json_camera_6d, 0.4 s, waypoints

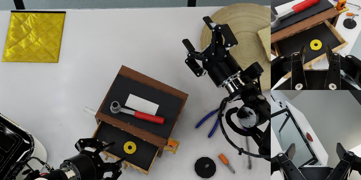R 150 -157 1040, -51 -82 27, 49 -53 -69, 87. L -49 163 1054, 61 -20 76, 58 77 -27, 47. Camera 1175, 0 -33 -94
{"right": {"position": [0.150, -0.157, 1.040], "rotation": [-0.711, 0.217, -0.668, 0.488, -0.532, -0.692], "gripper": 0.087}, "left": {"position": [-0.049, 0.163, 1.054], "rotation": [0.534, -0.607, -0.588, 0.582, 0.769, -0.265], "gripper": 0.047}}

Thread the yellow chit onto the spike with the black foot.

{"right": {"position": [0.150, -0.157, 1.040], "rotation": [-0.711, 0.217, -0.668, 0.488, -0.532, -0.692], "gripper": 0.087}, "left": {"position": [-0.034, 0.154, 1.060], "rotation": [0.580, -0.588, -0.564, 0.538, 0.796, -0.277], "gripper": 0.048}}
